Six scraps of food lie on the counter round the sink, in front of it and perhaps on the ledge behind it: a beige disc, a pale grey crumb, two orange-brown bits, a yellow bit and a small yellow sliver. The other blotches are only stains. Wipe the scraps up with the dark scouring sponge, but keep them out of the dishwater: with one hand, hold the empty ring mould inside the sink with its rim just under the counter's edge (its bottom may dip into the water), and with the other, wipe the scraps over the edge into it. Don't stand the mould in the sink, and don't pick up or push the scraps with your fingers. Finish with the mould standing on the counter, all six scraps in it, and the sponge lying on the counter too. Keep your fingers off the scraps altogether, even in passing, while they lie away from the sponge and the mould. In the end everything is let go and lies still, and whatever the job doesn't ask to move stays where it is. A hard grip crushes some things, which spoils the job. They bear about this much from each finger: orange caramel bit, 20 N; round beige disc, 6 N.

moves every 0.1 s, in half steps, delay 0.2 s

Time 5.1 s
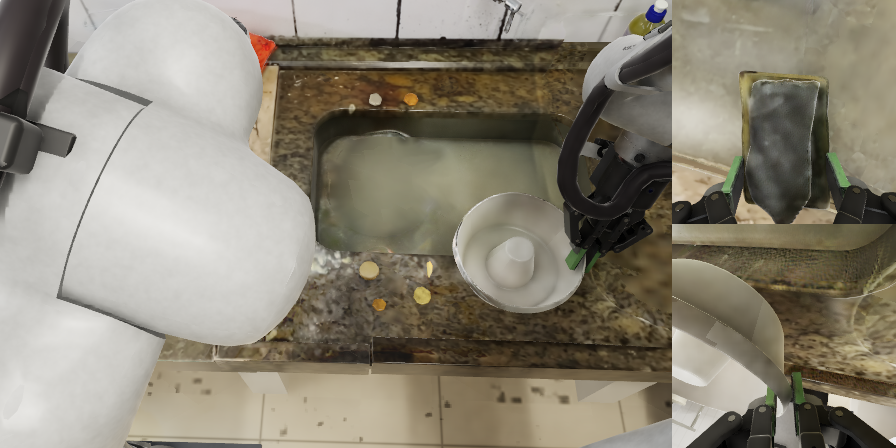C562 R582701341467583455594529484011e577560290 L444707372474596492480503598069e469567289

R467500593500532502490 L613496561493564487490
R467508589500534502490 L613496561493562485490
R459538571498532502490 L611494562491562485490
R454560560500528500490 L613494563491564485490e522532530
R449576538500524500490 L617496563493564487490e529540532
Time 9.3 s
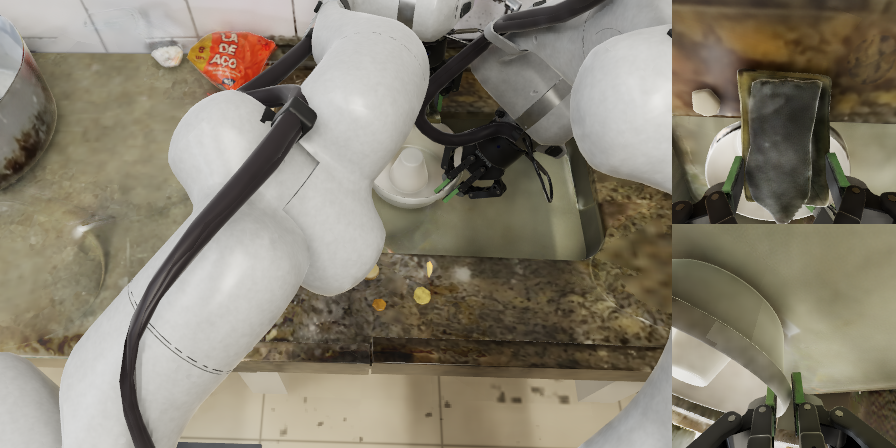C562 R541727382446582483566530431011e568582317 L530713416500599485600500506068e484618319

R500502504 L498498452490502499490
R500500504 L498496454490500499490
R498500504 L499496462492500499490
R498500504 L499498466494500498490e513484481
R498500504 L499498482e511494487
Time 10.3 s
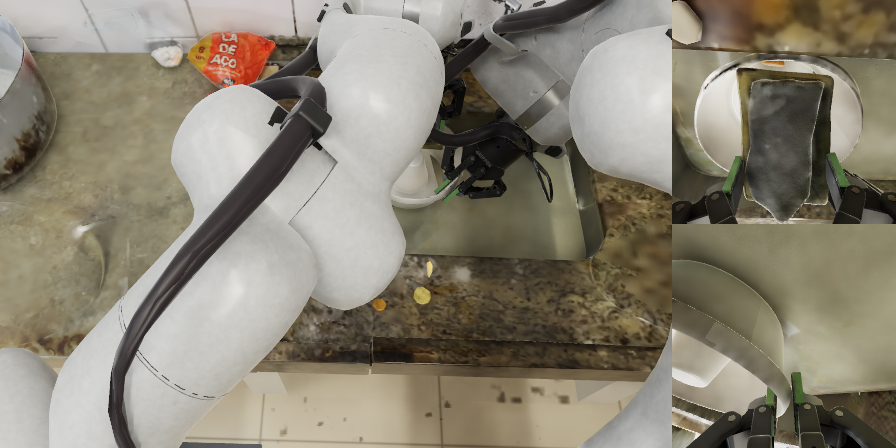C562 R541727382446582483566529431011e568582317 L530712402501596474600501505068e488610313

R498498504
R498498504
R498500504
R498500504
R498498504
R498498504
R498498504
R492498501 L496486502
R486498497 L492472507
R471500494 L468468531502500500490
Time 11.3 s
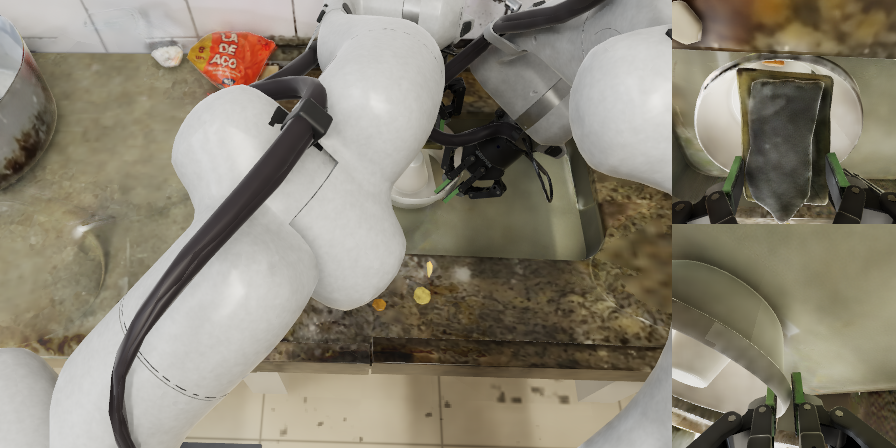C562 R541727382446582483566529431011e568582317 L530712402501597474600500505068e487610313

R463498493 L446476556506498500490
R447498492 L431498573508498499490
R437498491 L434510575510498499490
R449500494 L460528553506500500490
R468502498 L479538534
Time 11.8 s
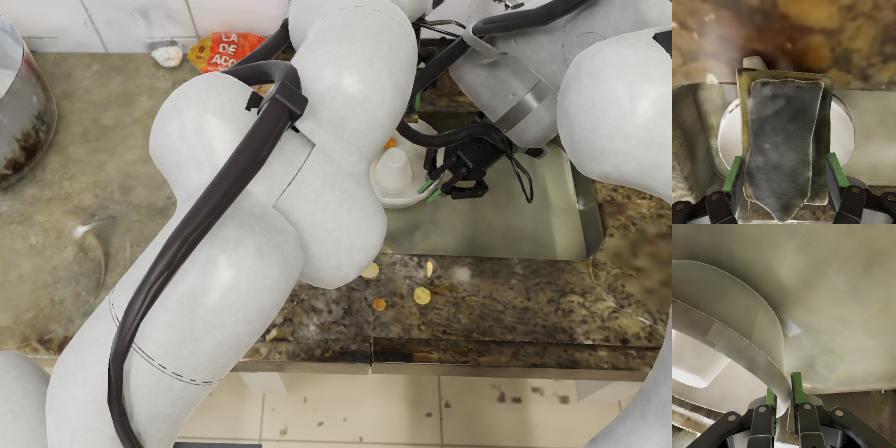C562 R532727382446582483566529431011e565582317 L518707414502598478600499507068e483610317

R486502503 L497532514
R488502505 L500520506
R492500501 L503504490498498500490
L503502482496498500490
L502500470490500499490
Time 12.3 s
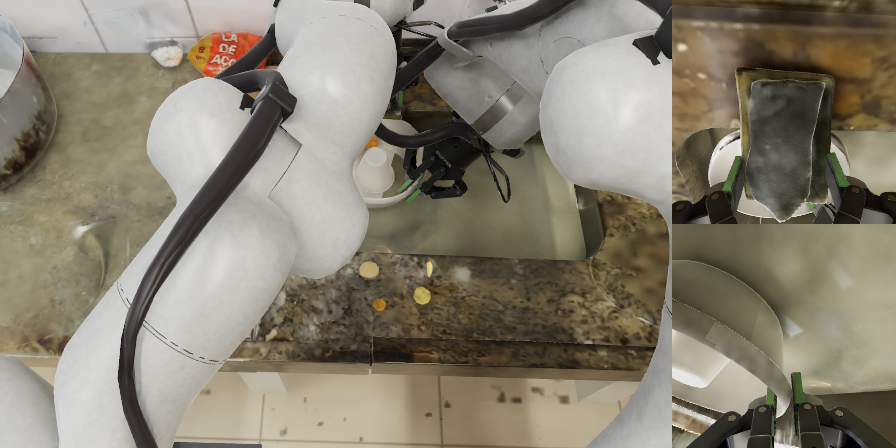C562 R525727382446582483566529431011e562583317 L513714420502598480600499506068e480617322

L499498464488500499490
L497494460484500499490
L499494456484498499490
L500492454484500499490e506494494
L499494456484500499490
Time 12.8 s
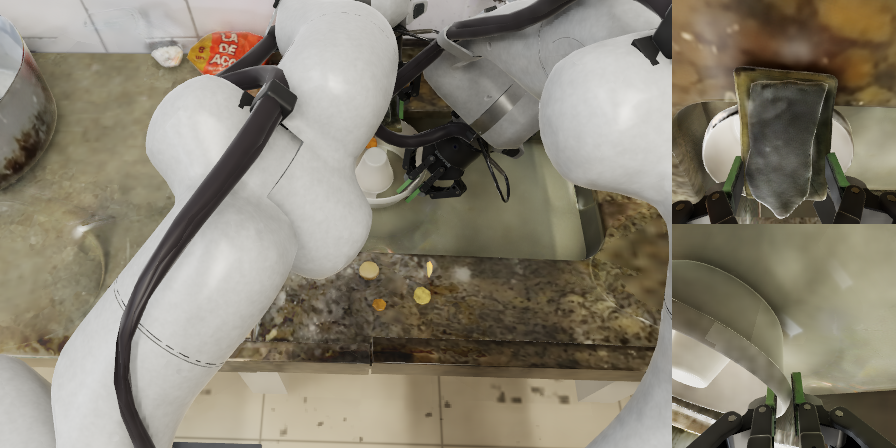C562 R525727382446582483566529431011e562583317 L513713410502595469600500507068e481615321

L499494460486500499490
L500496470490500499490
L499496484
L502498494
hold
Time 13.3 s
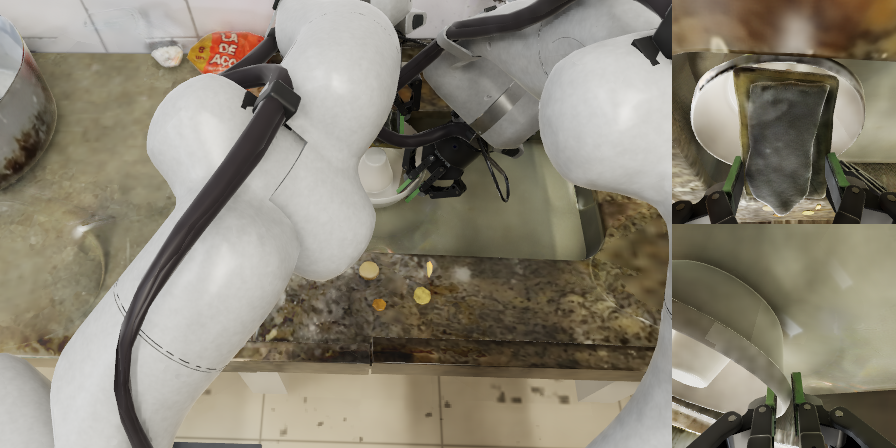C562 R525727382446582483566529431011e562583317 L513712402503591459600500507068e481613320

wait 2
R502500496500498500490 L486490495
R503500492500494500490 L471482488
R507500483500488498490 L445464462
R510502473498482498490 L431454441
R512504469498480498490 L450464400494500500490
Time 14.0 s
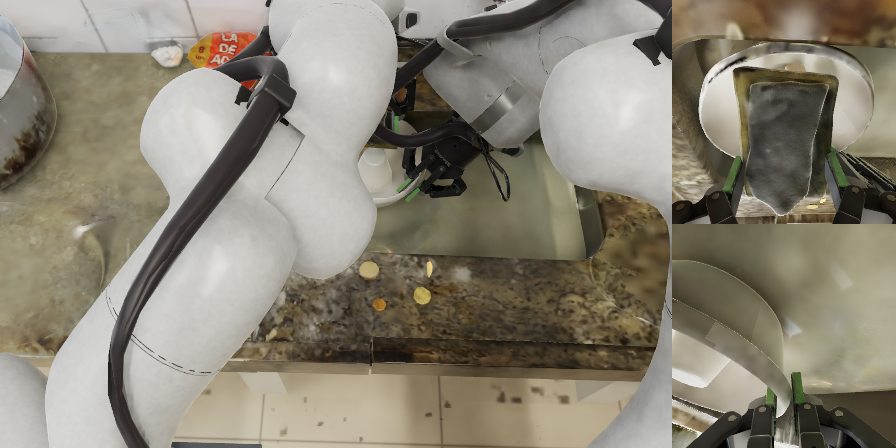C562 R525727382446583482569530434011e562582317 L508708399503591459600500507068e482606315

R512504469498482500490 L476480373490498501490
R514504471498482498490 L495496362488500501490
R512502469498480498490 L497496362490500501490e519440414
R512502471498480498490 L498490364490498499490e513444415
R512502469498480500490 L502494365490498499490
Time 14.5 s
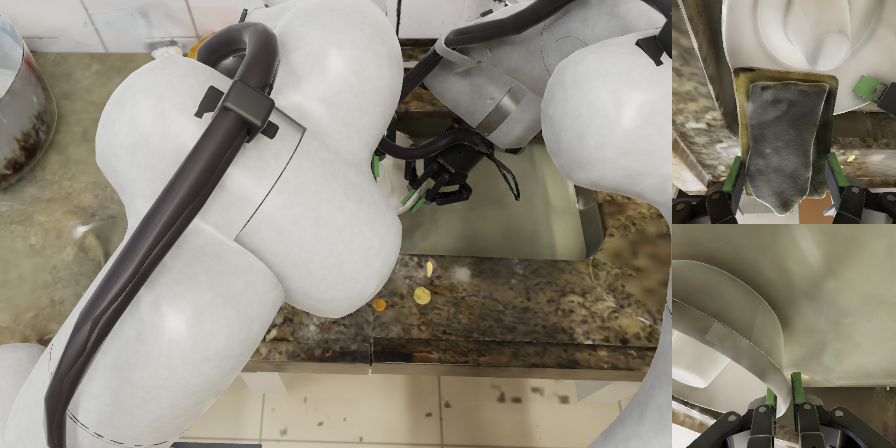C562 R527727376451583474579530447011e562582316 L501703368503587450600501507068e484585298

R514504469498482498490 L510498365492500499490
R514502469496482498490 L512498369496498500490
R514502469498480498490 L520498370
R514502471498480498490 L524502370e472452420
R510502473498484498490 L527506376e472460428
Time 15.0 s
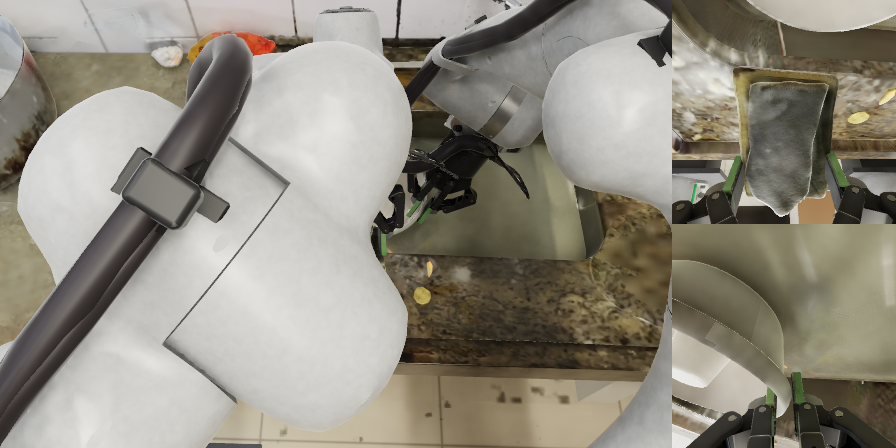C562 R529727370456583465587530461011e562581316 L504702333503583445600501508068e481572279

R506502475496488498490 L531508379
R504502480498494500490 L521526412
R504502480 L508540447
R503502482 L499540486
R501502484 L504528498
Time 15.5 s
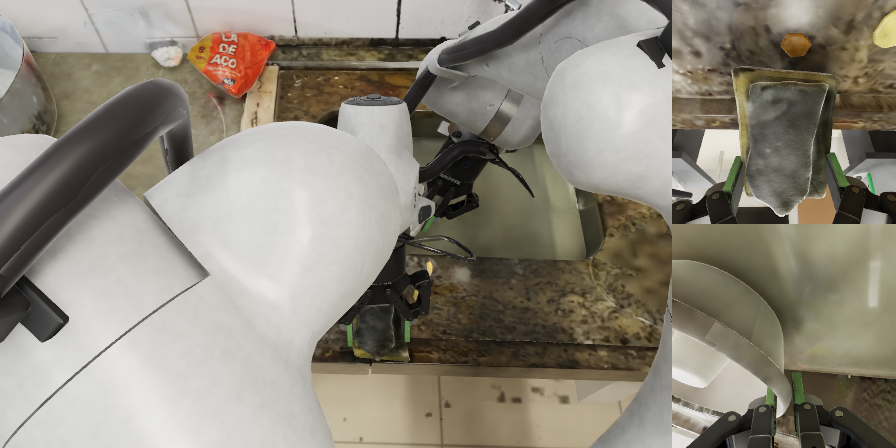C562 R530727366459583462590530468011e562581315 L510707307503584445600501508068e476564266

R501504488 L505508514
R501504490 L502502522498500498490
R502502494 L501504542502500498490
R502502494 L502506558506500500490
R502502494 L503510568508500499490e537530507
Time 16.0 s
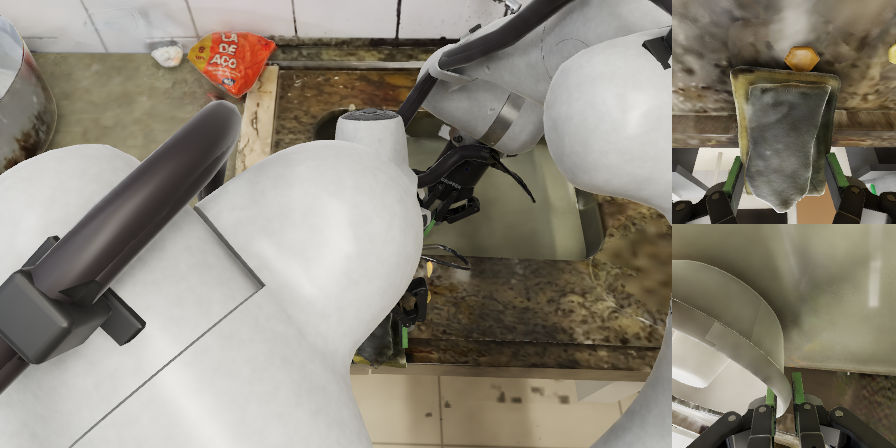C562 R530727365459583462590530468011e562580314 L510710310504584446600500508067e481568267

R502502494 L505508568508500499490e539532509
L504508572508500499490
L502508572508500499490
L502506572508500499490
L504508572508500499490
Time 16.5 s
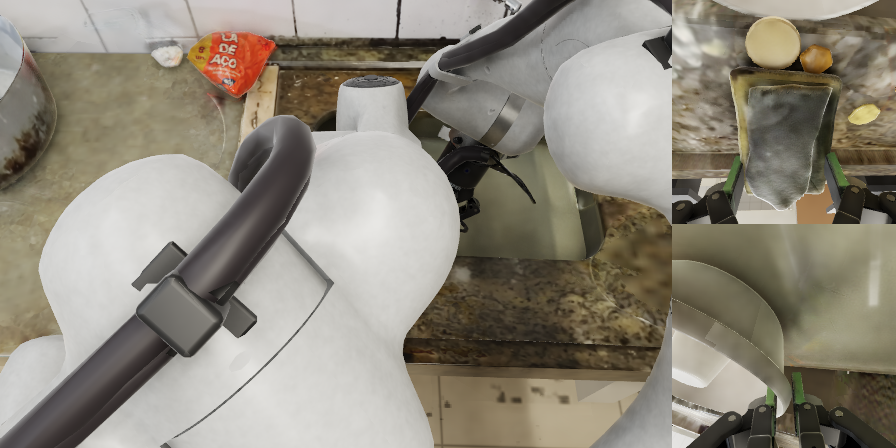C562 R530727364459583462590530468011e562580314 L510712326504588452600500508067e488574270

L506506554508500499490
L503506538
L501502516
L503502508
hold
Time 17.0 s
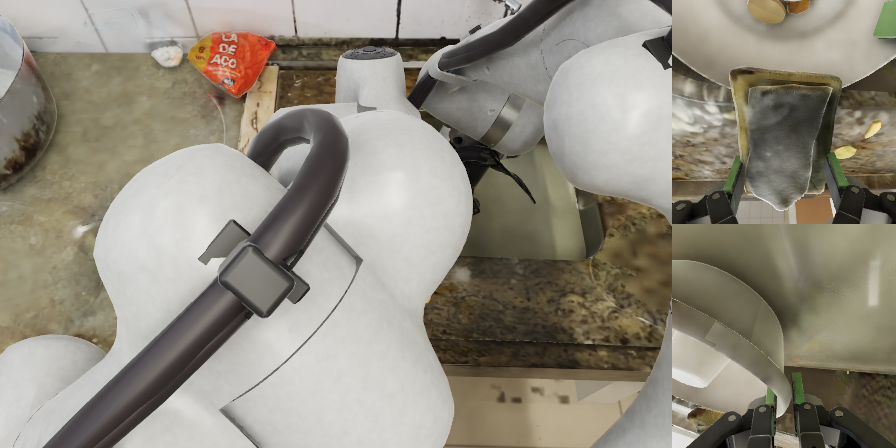C562 R530727364459583461590530468011e562580314 L511713340504590457600499508067e491578275

hold
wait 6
R504500504 L500486494
R507500510 L499474488
R521500510 L519460458494500500490
R529500512 L537456433488500501490
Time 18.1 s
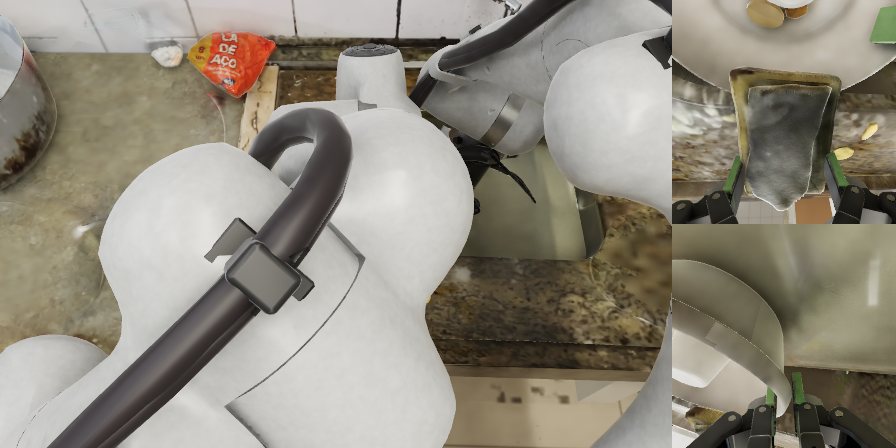C562 R530727364459582461590529468011e563580315 L511711339505590457600498508067e491578274

R549500508 L558468413484500501490
R563498505 L565480409480498502490
R568498503 L567494407478498500490
R560496503 L565498413478498500490e519514483
R538496503 L540518441488498499490e523520482
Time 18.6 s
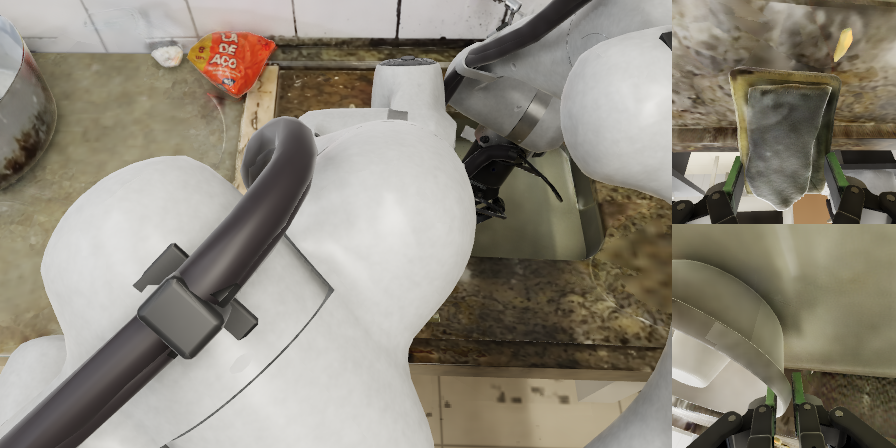C562 R544728364459582460590529468011e566580315 L526704318505582443600500508067e488574269

R524498500 L517538465
R512496497 L501536488
R510496497 L500520496
R506498498 L501506514
R504500498 L502506524
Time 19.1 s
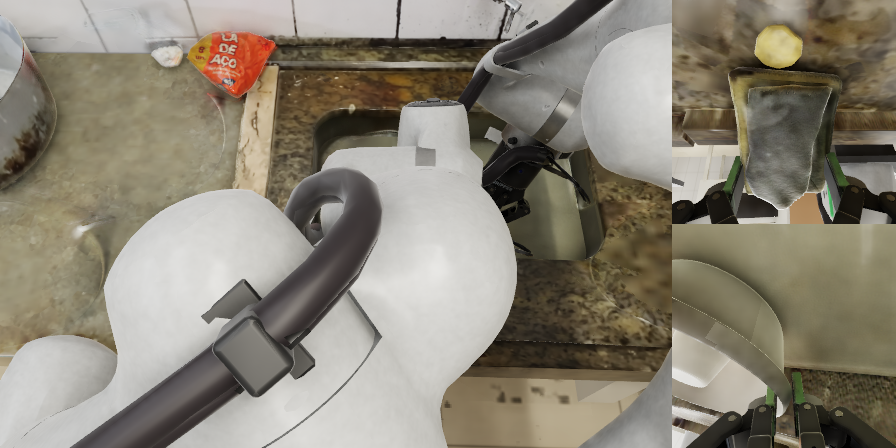C562 R551727363459582461590529468011e569580315 L531709308506579439600500509067e492578266

L502506548504500500490
L501510564508502501490
L500510576510502501490
L500510576512500501490
L500512578512500499490
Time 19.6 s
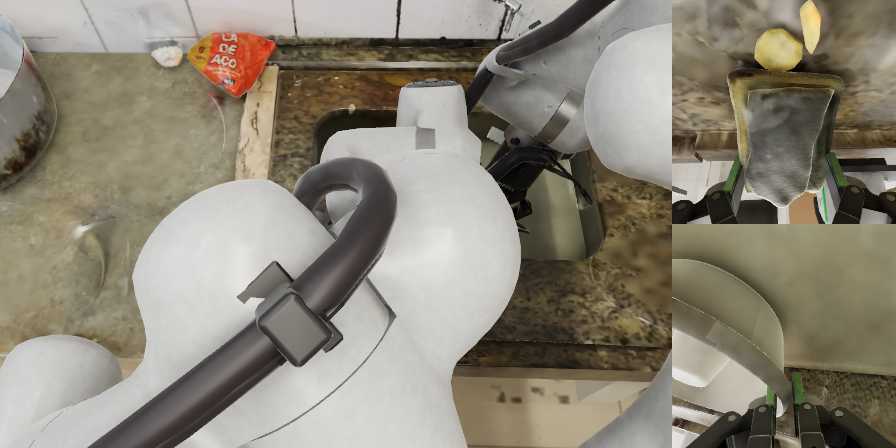C562 R551727363459582461590530468011e569579315 L531711321506582443600499509067e495582271

L500512578512500501490e521534518
L501510562508500501490e519532515
L503506544506500500490
L501500518
L500498506
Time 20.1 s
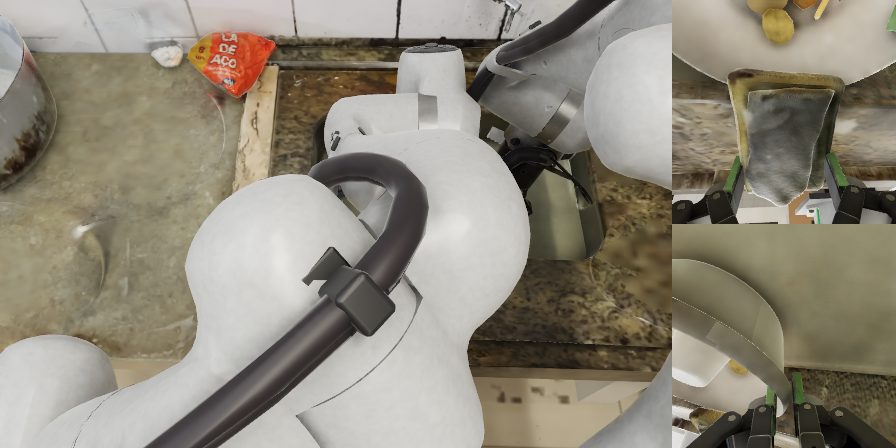C562 R551727363459582461590530468011e570579315 L532714339506586450600498509067e499589276

L500500498
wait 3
R514496505 L494490494
R529490510 L487482491
R553458514500496500490 L468472480504502500490
R566428517500492500490 L454470471508502499490
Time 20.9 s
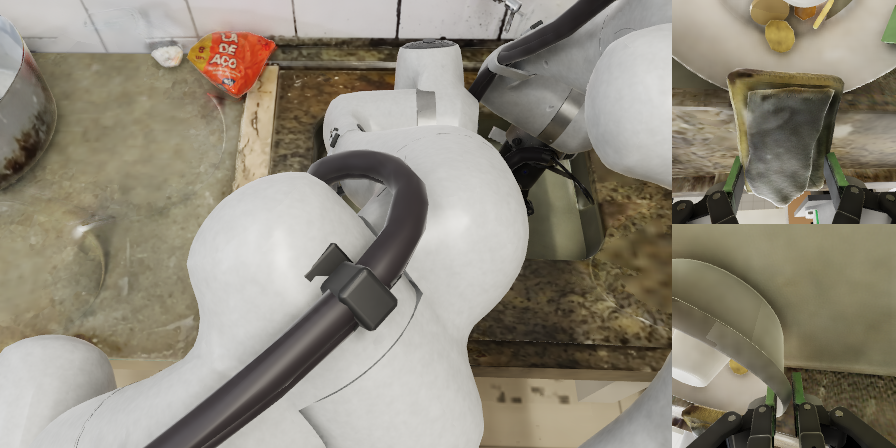C562 R553727363459583461590530468011e570578314 L531712339507587450600497509067e498588275

R573398516500490500490 L437488465518504499490
R571392511500488500490 L431506467528506498490
R568410475500484500490 L423522468532506500490
R565428439500482500490 L427520469532506498490
R550468400502480498490 L436524477526504496490e476476448
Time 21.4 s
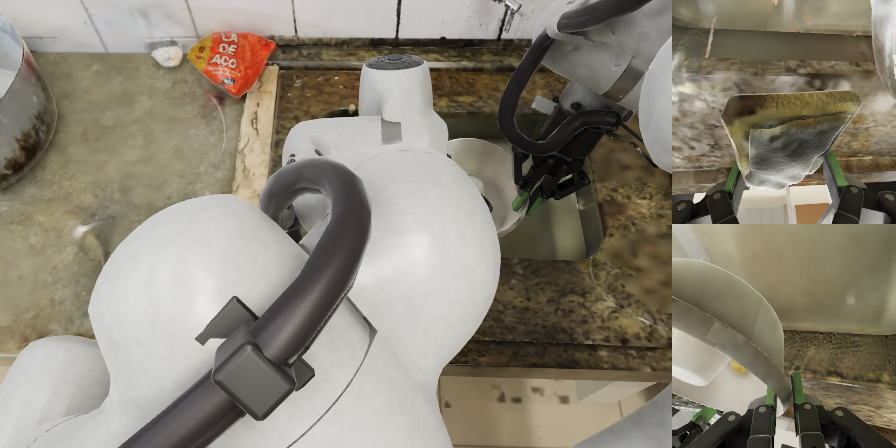C562 R571707364463582457593530478011e575571306 L517710333506593464600495505066e492577265

R537488387502480498490 L440534481522502496490e491492461
R530508389502482498490 L461534493516502499490
R532514401504484500490 L478526498512502499460
R526522442504492500490 L496518500504500500460
R514528469 L494518500500500500460
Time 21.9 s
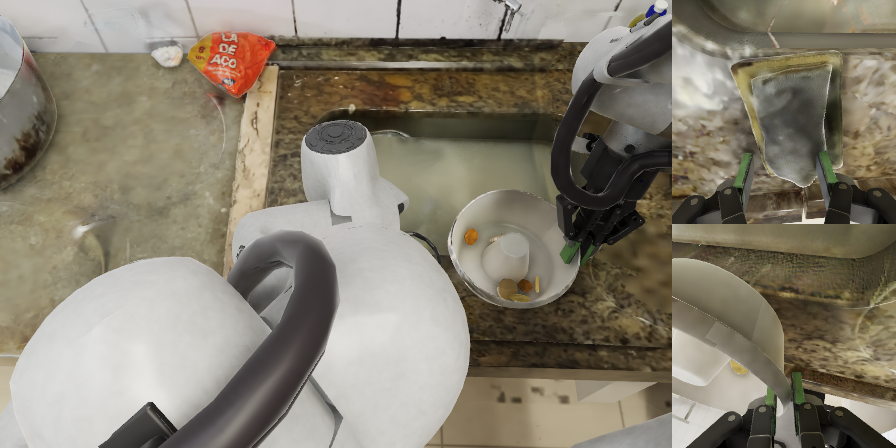C562 R584702334473582450595530497011e578560290 L503717328507598483600493501047e487572254

R502528502 L496514500500500502460
R501522508 L500512498500500502467
R497508514 L504510496500502502472
R497502514 L504510496500500502472
R497500512 L504510496500500502473
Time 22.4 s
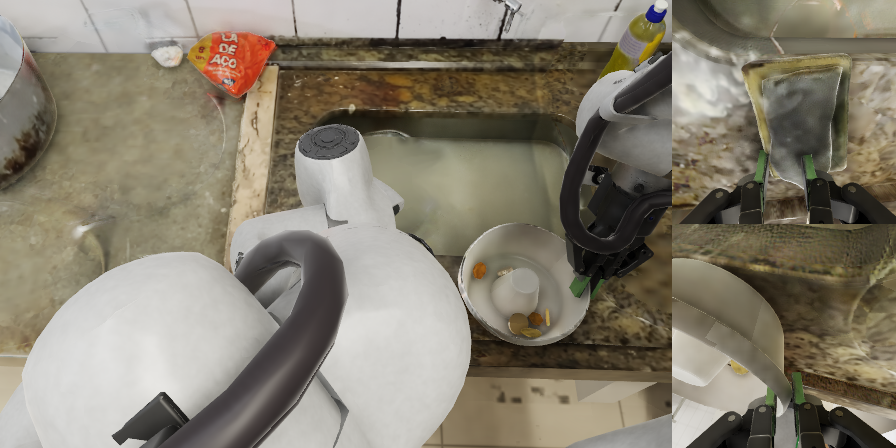C562 R586707328473582450595530498011e579560289 L502718329508598483600492501028e488572255

R499500512 L504510494
R499500512 L504510494
R499500512 L504510494
R499500510 L504510494
R498500506 L504510494
L504510494
L504510494
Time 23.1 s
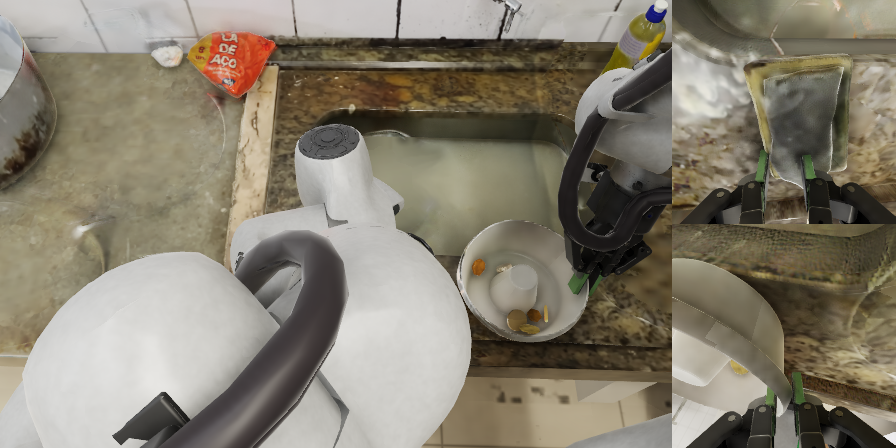C562 R585707330473583450595530498011e579560289 L502718329508598484600492501026e488572255

L504510494
L504510494
L504510494
R500502500500500500528 L502496496500500502514
R500504500500500500528 L500482500
R502502500500500500527 L500476498500500502520
R502500502500500500518 L498474500500500500512
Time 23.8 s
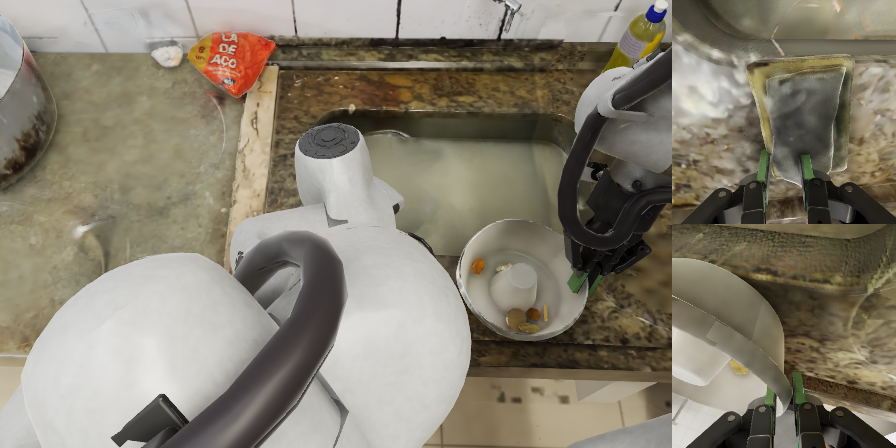C562 R585707330473583450595530498016e579560289 L502717329508598484600492501028e487572255

R505488508500500500510 L492466503498500500540
R507476513 L492452505498500500540
R516452525 L490444505500500500538
R523438532 L486448503500500500529
R520446529 L486464499500500502520
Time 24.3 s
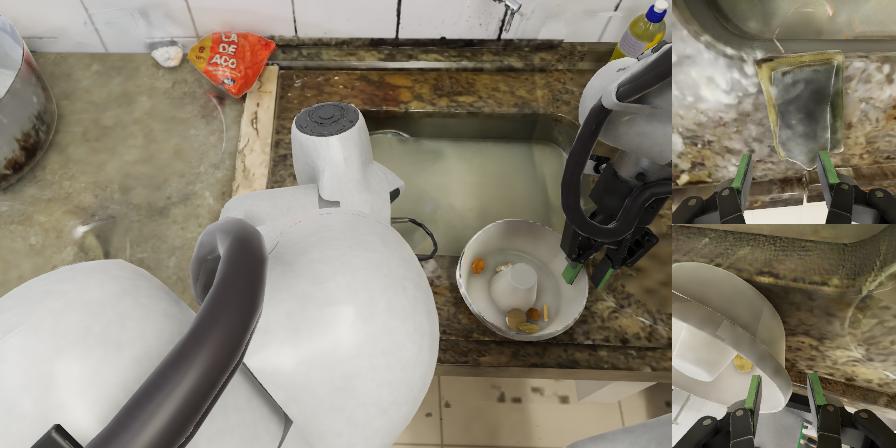C562 R587703333473583451595530497040e579560288 L501707331508598484600492501066e481567252

R513466517 L490474501498500502511
R506490504 L496488498
R504498500 L496496500
R504500498 L500498500
R504502498
